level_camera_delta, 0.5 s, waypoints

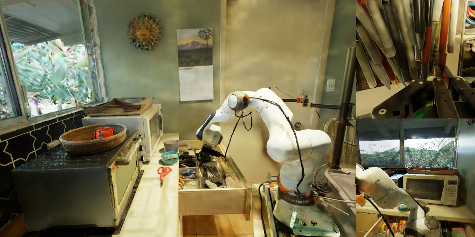R 146 670 1244, -37 93 0, -93 -37 2, 8. Camera 740, -1 22 97, 100 4 0

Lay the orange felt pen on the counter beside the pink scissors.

R490401451500499501492
